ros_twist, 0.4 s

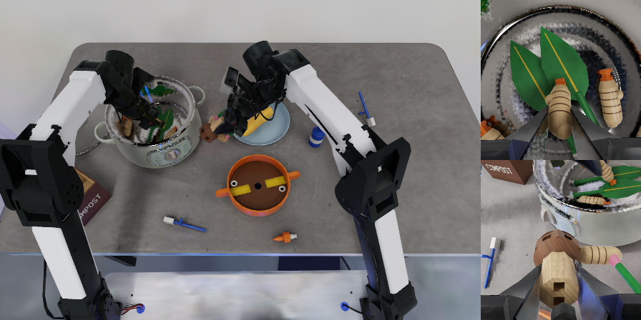R 392 50 174, -12 72 -69, 95 -12 -29, 26. L 471 246 92, 24 -17 -96, -59 -81 -1, 19. Camera -3 3 739, 47 0 -88, -2 -100 0

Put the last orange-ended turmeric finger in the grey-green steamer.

right_twist: {linear: {x: -0.004, y: 0.004, z: -0.001}, angular: {x: -0.09, y: 0.50, z: -0.48}}
right_gripper: {position: 0.000}
left_twist: {linear: {x: 0.001, y: 0.000, z: -0.001}, angular: {x: 0.00, y: 0.00, z: 0.00}}
left_gripper: {position: 0.000}
